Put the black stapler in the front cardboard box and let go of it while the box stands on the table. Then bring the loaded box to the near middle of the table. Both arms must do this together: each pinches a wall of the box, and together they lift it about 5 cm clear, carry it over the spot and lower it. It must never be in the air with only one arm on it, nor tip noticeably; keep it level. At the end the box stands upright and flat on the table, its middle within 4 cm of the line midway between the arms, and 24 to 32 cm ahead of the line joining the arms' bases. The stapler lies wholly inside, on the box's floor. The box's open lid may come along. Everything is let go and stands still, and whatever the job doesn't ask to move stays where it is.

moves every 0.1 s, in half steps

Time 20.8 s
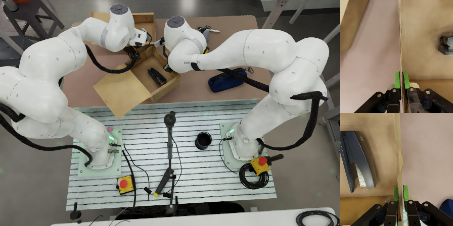C569 R505745402501600500577500564008e595636336 L450744419499600500565500424004e398637319

R547498493 L547500493
R551498492 L553498494
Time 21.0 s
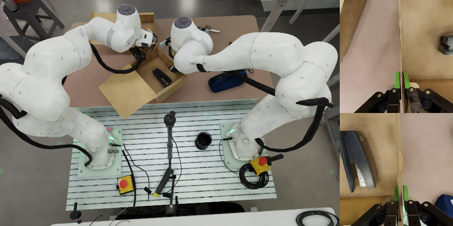C569 R510745402501600500577500564008e598636332 L456744418499600500565500424004e400637321

R551498492 L551500494
R547500493 L546500495
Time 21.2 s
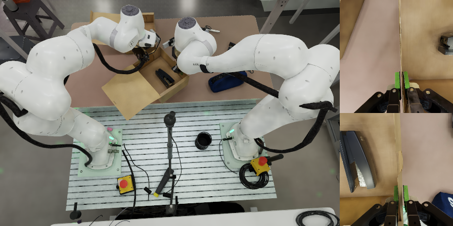C569 R516745401501600500577500564008e601636330 L461744417499600500565500424004e401637322

R547510491 L548510495
R539520493 L541520493
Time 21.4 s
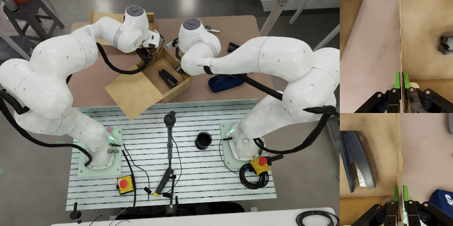C569 R519746400501600500577500564008e603636327 L465746417499600500565500424004e402637324

R539518493 L540520495
R522522498 L524524500
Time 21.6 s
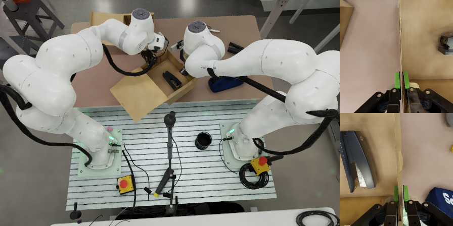C569 R524748400501600500577500564008e605636326 L470748416499600500565500424004e404637326

R500528500 L502528502
R500536500 L502538502
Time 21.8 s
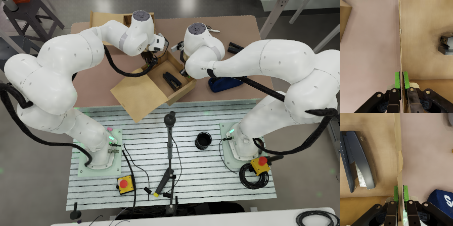C569 R524751400500600500577500564008e604636327 L470751416499600499565500424004e405637328

R502522500 L502524502
R500512500 L500512502
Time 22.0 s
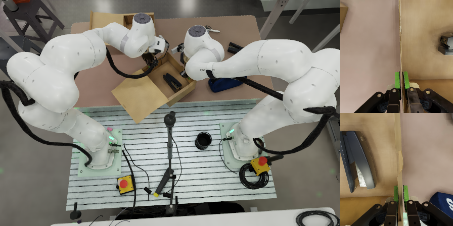C569 R524754400500600500577500564008e603636328 L470754416499600499565500424004e406637329

R498512500 L498512502
R498518500 L500518500
